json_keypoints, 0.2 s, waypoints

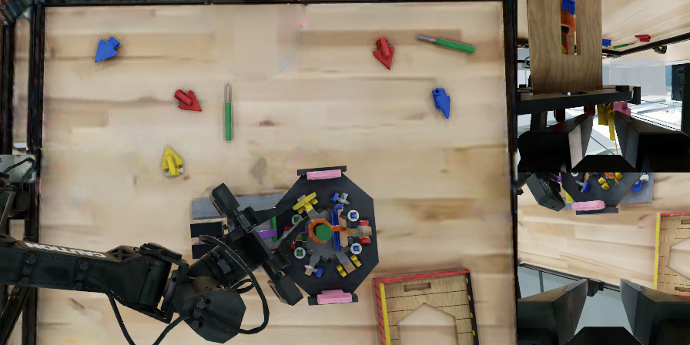R -216 -153 273, 5 41 -91, 4 -91 -41, 33. L -20 -34 181, 56 -79 -25, 82 57 2, 23. Camera 3 -4 870, 5 3 -100, 0 -100 -3
{"right": {"points": [-222.7, -202.3, 382.6, -217.3, -128.8, 284.2, -215.4, -177.0, 262.6]}, "left": {"points": [-86.9, 60.7, 211.6, -2.4, -21.9, 181.4, -37.7, -46.5, 180.7]}}

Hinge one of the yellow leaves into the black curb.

{"right": {"points": [-222.7, -202.3, 382.6, -217.2, -128.7, 284.3, -215.2, -177.4, 262.5]}, "left": {"points": [-83.6, 63.6, 212.5, -0.4, -20.4, 182.1, -37.4, -45.1, 181.8]}}
